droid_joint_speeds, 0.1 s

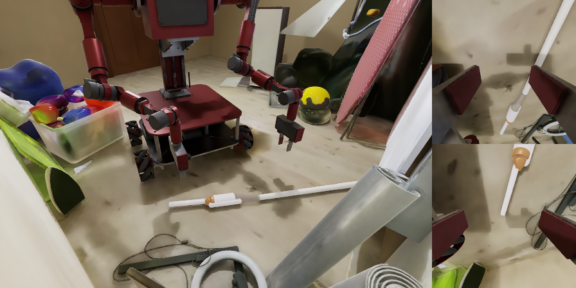R joints 131 -88 -126 -52 24 87 -60, 462 -183 233, 0 0 -100, 100 -6 0, 92. L joints -111 -112 69 -67 27 81 -78, 506 387 227, 0 -1 -100, 100 -5 0, 61. Torso joints 225. Base. Camera 1180 -353 873, -74 36 -56, 44 90 0

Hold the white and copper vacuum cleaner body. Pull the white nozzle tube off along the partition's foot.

[0.00, 0.00, 0.00, 0.00, 0.00, -0.01, 0.00, 0.00, 0.00, 0.00, 0.01, 0.00, 0.00, 0.00, 0.00, 0.35, -0.065, 0.000, 0.000, 0.00]
